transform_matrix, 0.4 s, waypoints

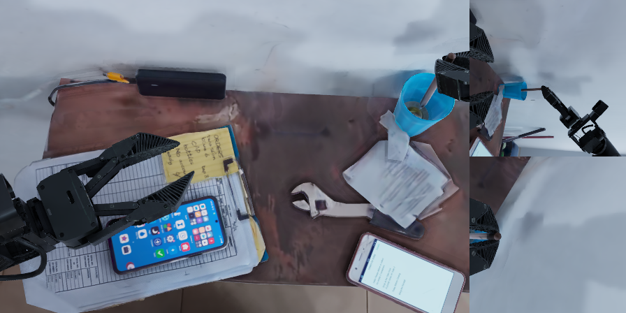R 501 -207 173, 62 36 -70, 50 -86 0, 9. L 359 116 158, 51 -86 -7, -86 -51 0, 40. Camera 163 39 775, 32 2 -95, 6 -100 0
right matrix: 0.604 0.505 0.617 0.501 0.354 -0.863 0.360 -0.207 0.714 0.001 -0.700 0.173; gripper: 0.009
left matrix: 0.031 -0.861 0.507 0.359 -0.058 -0.508 -0.859 0.116 0.998 -0.003 -0.065 0.158; gripper: 0.040

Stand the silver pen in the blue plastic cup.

right matrix: 0.622 0.504 0.599 0.503 0.361 -0.863 0.353 -0.203 0.695 -0.003 -0.719 0.135; gripper: 0.000
left matrix: 0.032 -0.862 0.506 0.358 -0.058 -0.507 -0.860 0.116 0.998 -0.002 -0.066 0.158
